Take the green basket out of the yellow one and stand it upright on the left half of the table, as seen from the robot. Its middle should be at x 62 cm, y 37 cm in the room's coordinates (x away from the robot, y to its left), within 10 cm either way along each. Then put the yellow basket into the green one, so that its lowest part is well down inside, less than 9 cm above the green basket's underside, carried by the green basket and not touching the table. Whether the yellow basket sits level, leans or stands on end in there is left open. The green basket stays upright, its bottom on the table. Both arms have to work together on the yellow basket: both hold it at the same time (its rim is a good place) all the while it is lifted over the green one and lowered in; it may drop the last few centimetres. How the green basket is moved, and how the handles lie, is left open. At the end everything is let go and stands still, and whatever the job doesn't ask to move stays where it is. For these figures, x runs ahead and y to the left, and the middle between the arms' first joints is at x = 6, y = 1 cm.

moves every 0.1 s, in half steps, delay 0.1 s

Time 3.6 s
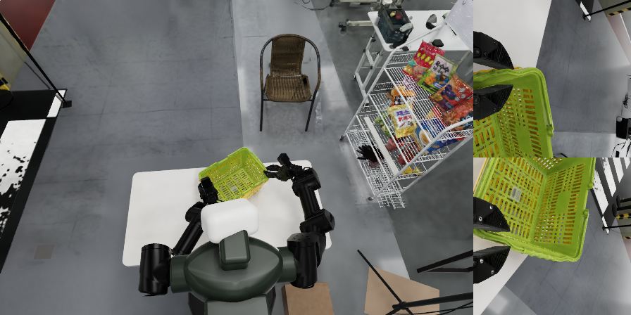C558 R541854453439565546561501579021e577779343 L452854432472559576594500534023e429799308

R502448502502500500480 L496444509
R503466504 L496462509
R504486501 L499484504
R504498499 L498496502
R504498499 L498496502
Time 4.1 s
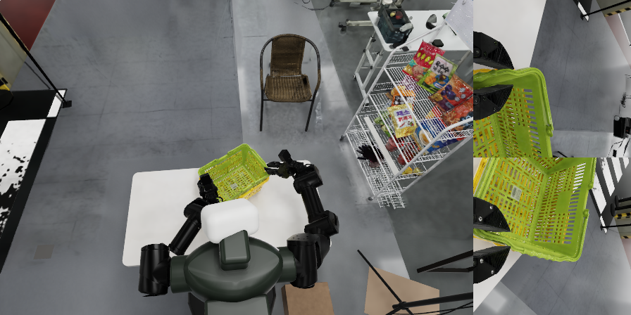C558 R541847453439564547561500579021e581779341 L452846432473559576594500534023e425798310

R504498499 L498496502
L498496502
hold
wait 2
R500472500 L500470500
R500442500 L500440500
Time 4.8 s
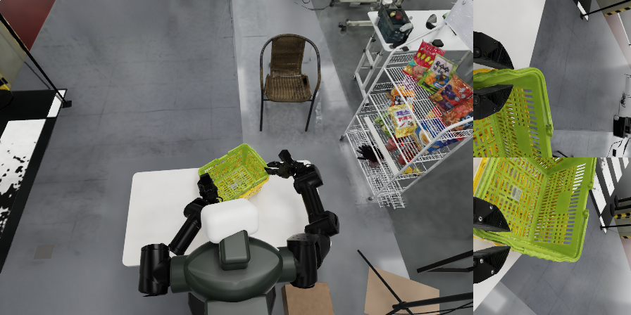C558 R541846453439565546561500579021e582779340 L452845432473558576594500534023e424798311

R497398505 L498400502
R497374505 L496378503e475488529
R477362498 L478366500e465484529
R460362491 L457364498504502501490
R425388470504508499490 L418394499504510501490
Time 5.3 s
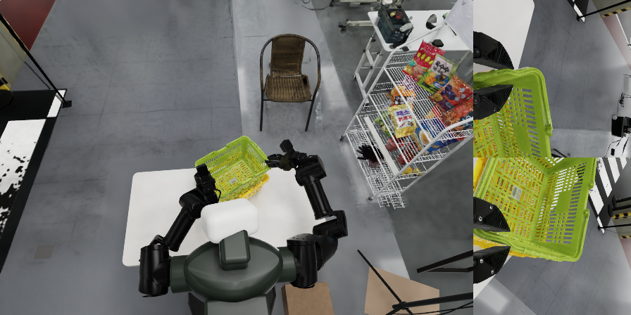C558 R538821451440565546561501579021e587777338 L450820431473559576594500533023e417795314

R403418449504516499490 L392424500502516502490
R382456427502520502490 L370464500499522504490
R380476417503522504490 L368488503501524504490
R374490414501522504490 L368502501499524504490e391444450
R372494415501522504490 L367506497497522505490e403438449
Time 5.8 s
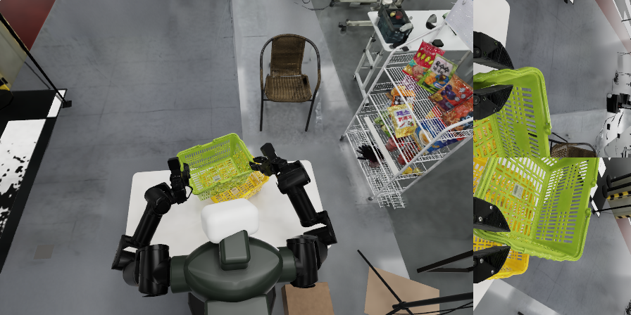C558 R516808437451565557575499566020e577786333 L425805433489557581599498515023e394786310

R366494426501516504490 L365508485497516505490
R361494433499510504490 L361510474497510505490
R361496443e452496523 L358512462
R354494448e421498523 L353512455
R344496448e394502510 L344516450497494505490
